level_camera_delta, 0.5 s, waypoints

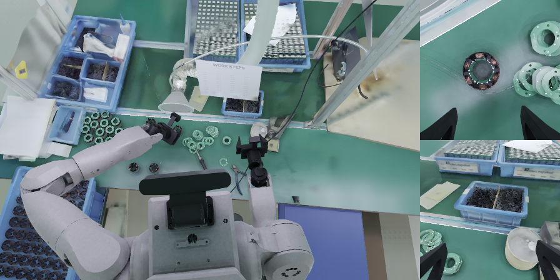R 166 1129 429, -9 33 94, 100 -2 10, 89. L -196 1229 486, 24 92 32, 82 -1 -57, 61. Camera 1306, -1 94 35, 100 1 0

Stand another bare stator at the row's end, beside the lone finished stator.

R500500500 L508500524501499499501
